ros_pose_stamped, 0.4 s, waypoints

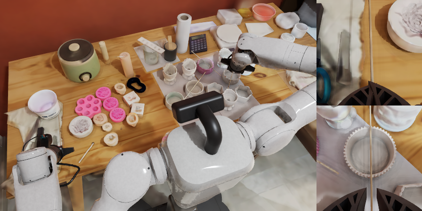R 380 -391 126, 32 -28 -91, -67 -74 -1, 11. L 274 449 80, 56 -4 -83, -6 -100 0, 2. Camera -187 190 931, 52 -18 -83, -33 -94 0
right_pose: {position: {x: 0.3799, y: -0.3914, z: 0.1264}, orientation: {x: 0.911, y: -0.352, z: 0.204, w: 0.075}}
right_gripper: {position: 0.0113}
left_pose: {position: {x: 0.2741, y: 0.4488, z: 0.0801}, orientation: {x: 0.955, y: -0.028, z: 0.294, w: 0.010}}
left_gripper: {position: 0.0017}

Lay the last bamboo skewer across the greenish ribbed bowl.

right_pose: {position: {x: 0.3793, y: -0.3902, z: 0.1268}, orientation: {x: 0.911, y: -0.351, z: 0.203, w: 0.074}}
right_gripper: {position: 0.0116}
left_pose: {position: {x: 0.2762, y: 0.4404, z: 0.0960}, orientation: {x: 0.954, y: -0.030, z: 0.299, w: 0.007}}
left_gripper: {position: 0.0000}
